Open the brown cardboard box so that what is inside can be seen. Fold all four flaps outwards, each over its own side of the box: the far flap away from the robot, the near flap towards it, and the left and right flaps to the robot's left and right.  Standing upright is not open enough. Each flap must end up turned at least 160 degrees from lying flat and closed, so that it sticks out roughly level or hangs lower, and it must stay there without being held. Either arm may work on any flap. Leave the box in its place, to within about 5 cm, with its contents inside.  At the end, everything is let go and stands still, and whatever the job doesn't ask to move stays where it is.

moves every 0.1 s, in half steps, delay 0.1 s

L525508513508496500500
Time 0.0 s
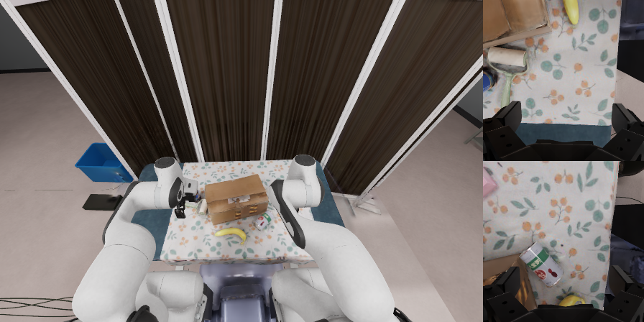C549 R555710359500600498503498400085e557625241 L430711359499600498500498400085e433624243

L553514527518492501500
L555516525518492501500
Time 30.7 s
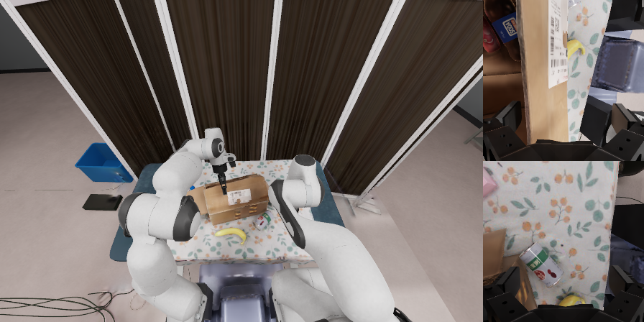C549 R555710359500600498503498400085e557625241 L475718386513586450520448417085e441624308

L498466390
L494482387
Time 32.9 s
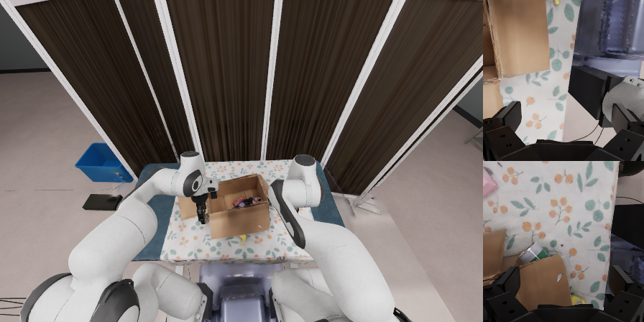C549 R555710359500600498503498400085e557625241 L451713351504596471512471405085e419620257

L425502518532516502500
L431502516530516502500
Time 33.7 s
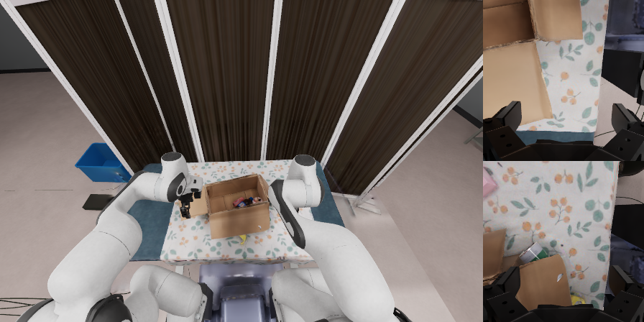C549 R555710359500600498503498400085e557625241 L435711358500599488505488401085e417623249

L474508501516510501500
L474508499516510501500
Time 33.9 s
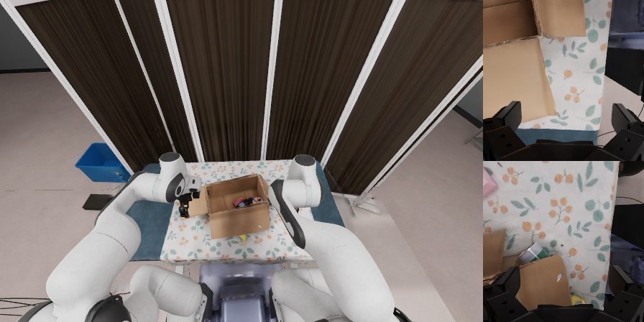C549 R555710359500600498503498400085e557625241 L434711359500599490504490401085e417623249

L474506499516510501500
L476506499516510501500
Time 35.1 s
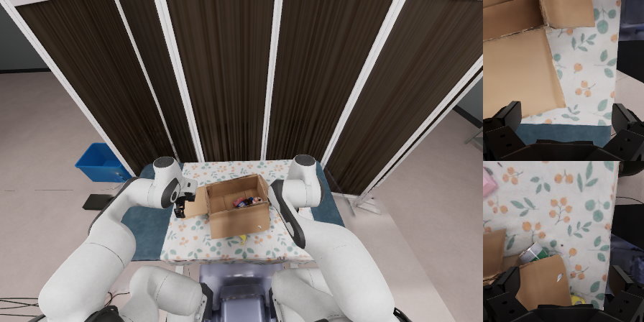C549 R555710359500600498503498400085e557625241 L429712359500600497499497400085e416626244

hold
L502500504
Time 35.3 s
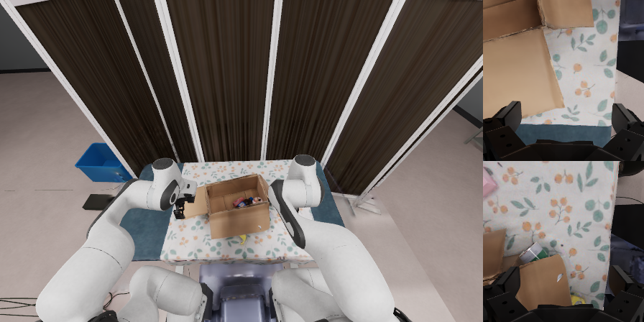C549 R555710359500600498503498400085e557625241 L429711359500600498499498400085e416626242

L500502506
L500502504
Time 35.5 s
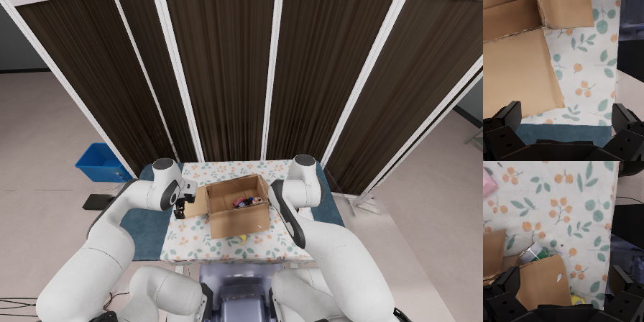C549 R555710359500600498503498400085e557625241 L430711359500600499499499400085e416626242

L500502504
L500502504
L500502504
L500502504
L500502504
L500502504
L500500504
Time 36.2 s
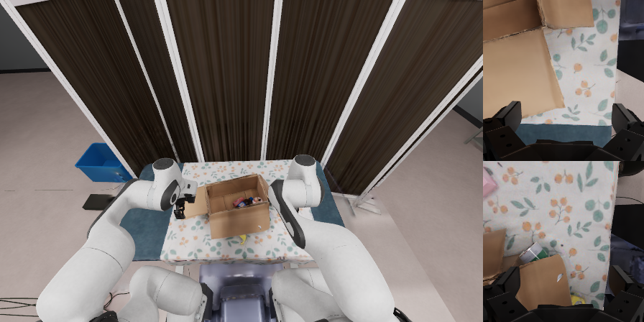C549 R555710359500600498503498400085e557625241 L430711359499600498499498400085e416626242

L500500506
L500498506
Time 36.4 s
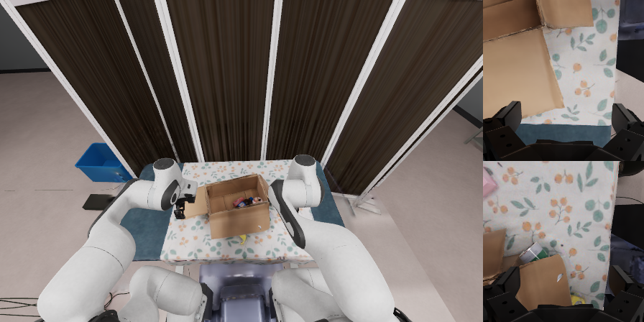C549 R555710359500600498503498400085e557625241 L429712359499600498499498400085e416626243

L500496504
L500496502
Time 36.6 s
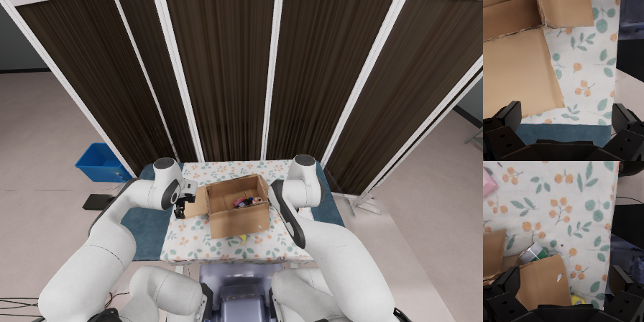C549 R555710359500600498503498400085e557625241 L429712359499600498499498400085e416626243

hold
hold
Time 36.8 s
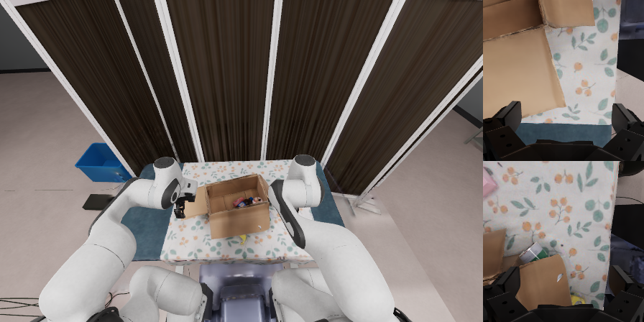C549 R555710359500600498503498400085e557625241 L429711360499600498499498400085e416625244

hold
hold
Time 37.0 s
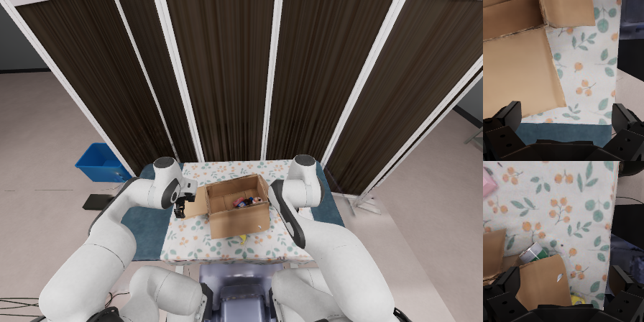C549 R555710359500600498503498400085e557625241 L429711360499600498499498400085e416625244

done
